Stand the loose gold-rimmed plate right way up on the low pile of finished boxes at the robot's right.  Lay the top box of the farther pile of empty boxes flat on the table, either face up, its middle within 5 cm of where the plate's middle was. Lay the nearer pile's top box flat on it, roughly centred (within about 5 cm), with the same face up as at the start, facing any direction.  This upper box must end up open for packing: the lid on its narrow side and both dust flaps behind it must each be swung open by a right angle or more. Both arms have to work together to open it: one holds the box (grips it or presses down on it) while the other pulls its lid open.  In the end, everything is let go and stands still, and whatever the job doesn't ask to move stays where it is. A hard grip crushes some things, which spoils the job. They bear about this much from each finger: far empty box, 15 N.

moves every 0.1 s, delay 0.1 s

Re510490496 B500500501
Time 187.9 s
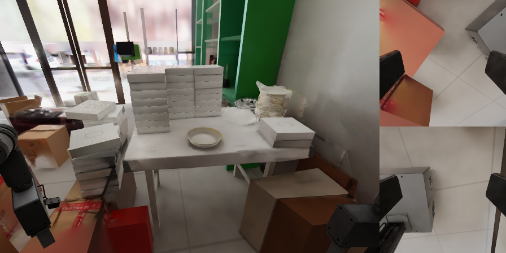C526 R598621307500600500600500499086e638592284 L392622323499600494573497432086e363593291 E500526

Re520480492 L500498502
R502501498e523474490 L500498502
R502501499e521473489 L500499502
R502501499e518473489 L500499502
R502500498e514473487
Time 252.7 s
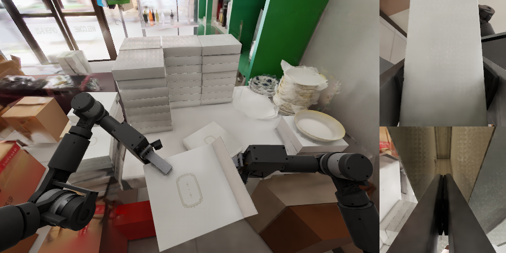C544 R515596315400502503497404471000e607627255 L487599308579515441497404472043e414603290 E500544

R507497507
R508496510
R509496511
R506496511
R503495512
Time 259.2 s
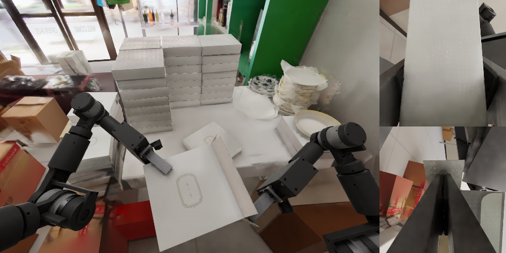C544 R535606282422520441497404471000e614617270 L487599308579515441498404472043e414603290 E500544

R509497506
R508497506
R508498505
R507498505
R506498504
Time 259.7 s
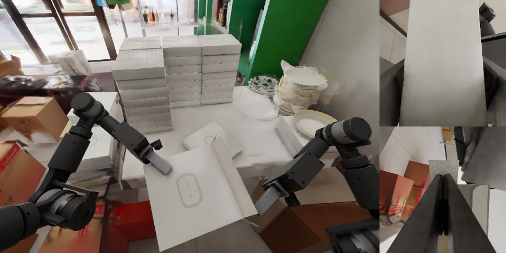C544 R540605285422520441497404471000e616615272 L487599308579515441498404472043e414603290 E500544

R505493503
R504488502
R504486501
R504486501
R503488501
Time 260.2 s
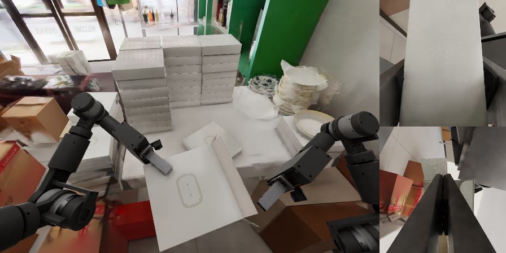C544 R542600287422520441497404471000e617613274 L487599308579515441498404472043e414603290 E500544

R501494501
hold
hold
hold
R526496497498500500500e513498496
R580487489e541492485
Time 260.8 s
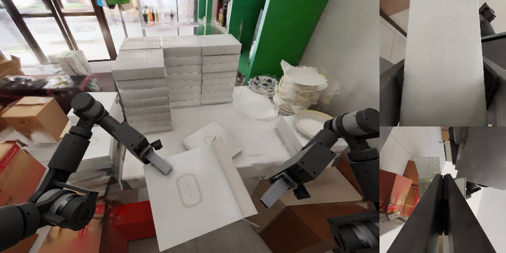C544 R545597287422520441497404472000e620612274 L487599308579515441498404472043e414603290 E500544

R617480477e559485475
R596483476502500500500e549485476
R542492488e522492488
R508498497
hold
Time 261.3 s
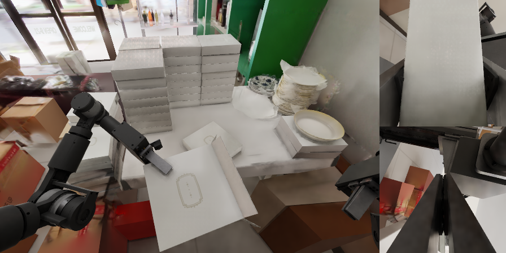C544 R582591279422520441497404471000e638607266 L487599308579515441498404472043e414603290 E500544

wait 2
L502502503500498501500e499502498
L508507509500493503500e497506496
L515512517500487505500e495511492
L520516524500482507500e493515489
L523516529500479507500e492517486
